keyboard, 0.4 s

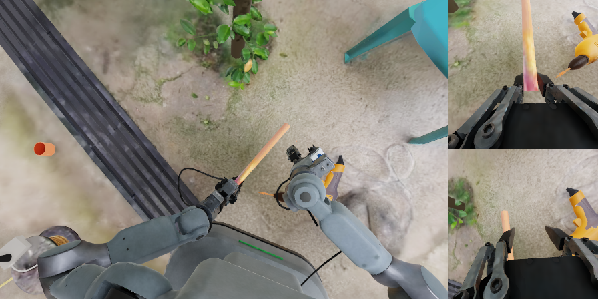R 152 991 71, 8 91 40, 66 25 -71, 65. L -69 1060 -26, 44 78 44, 75 -4 -66, 25. Camera 1189, -12 99 9, 99 12 0

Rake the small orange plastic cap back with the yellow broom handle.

R> d32 r13 s11 i2 q2 l3 L> a47 r1 s3 k1 q5 j2 x25
